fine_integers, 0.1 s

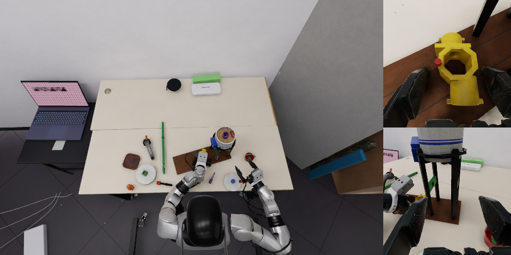R 267 -209 173, 88 48 -8, 48 -88 0, 68. L 357 -24 17, 76 -20 -62, -25 -97 1, 70. Camera 20 39 1116, 44 0 -90, -2 -100 -1
26722,-20882,17282,-20269,-5116,-18671,6847,35654,-2427,1671,27043,-3338,13112,6965

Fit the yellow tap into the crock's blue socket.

26711,-20862,17300,-20258,-5112,-18670,6976,35835,-2516,1773,27079,-3263,13153,2976
